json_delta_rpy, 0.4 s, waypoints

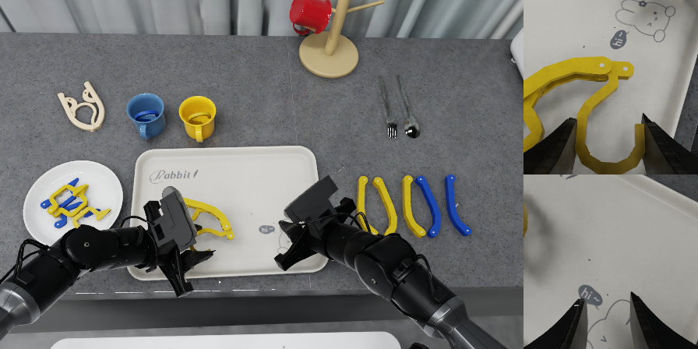R 255 -119 87, 55 43 -71, 62 -78 0, 28. L 225 46 67, 28 -65 -71, -92 -39 -1, 46. Camera 12 -16 745, 45 -7 -89, -5 -100 6

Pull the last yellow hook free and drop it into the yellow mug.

{"right": {"position": {"x": 3.3, "y": 102.4, "z": 14.8}, "rotation": {"roll": 0.2, "pitch": 0.1, "yaw": 8.5}}, "left": {"position": {"x": -0.1, "y": -0.1, "z": 0.0}, "rotation": {"roll": -0.1, "pitch": 0.1, "yaw": 0.0}, "grip": 0.02}}
